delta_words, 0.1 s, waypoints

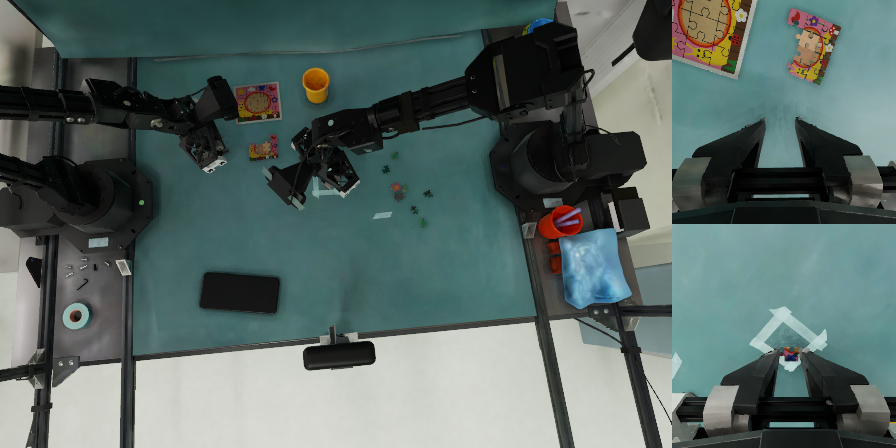R -28 833 292, -2 100 1, -70 -2 71, 19. L -259 822 358, 28 95 13, 44 0 -90, 30. Camera 861, -1 98 21, 100 1 0

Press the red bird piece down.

R left 2 down 9 near 6 ccw 1 close 4 L left 1 tipaway 0 open 1
